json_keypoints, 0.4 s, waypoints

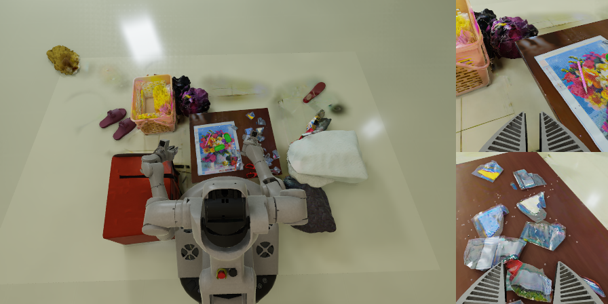R 631 -211 20, 54 -23 -81, -37 -93 2, 66. L 553 312 133, 66 -22 -72, -32 -95 1, 17. Camera -189 -2 1484, 46 -1 -89, -4 -100 0
{"right": {"points": [566.3, -183.1, 117.1, 647.4, -170.7, 19.4, 615.1, -251.0, 20.7]}, "left": {"points": [474.4, 338.8, 219.1, 547.4, 294.2, 132.9, 559.2, 329.5, 132.6]}}

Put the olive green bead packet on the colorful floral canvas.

{"right": {"points": [556.7, -180.5, 115.2, 637.8, -168.5, 17.5, 604.9, -248.5, 18.6]}, "left": {"points": [474.3, 338.0, 219.1, 547.1, 292.5, 133.0, 559.5, 329.5, 132.8]}}
